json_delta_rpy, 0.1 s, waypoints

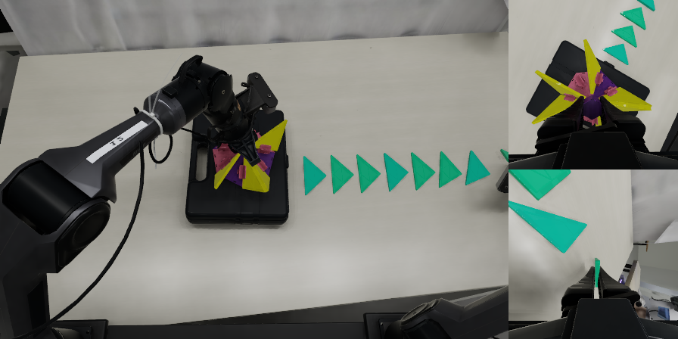R 370 -646 41, 78 -11 -62, 59 -24 77, 4. L 372 -16 130, 14 -28 -95, -90 -45 0, 26. Camera -4 2 762, 44 -5 -90, -3 -100 4

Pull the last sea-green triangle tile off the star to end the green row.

{"right": {"position": {"x": -1.6, "y": -3.1, "z": 2.3}, "rotation": {"roll": -0.6, "pitch": -0.7, "yaw": -0.5}, "grip": 0.00}, "left": {"position": {"x": 1.7, "y": 2.1, "z": -3.0}, "rotation": {"roll": 0.3, "pitch": -0.3, "yaw": -0.7}, "grip": 0.00}}
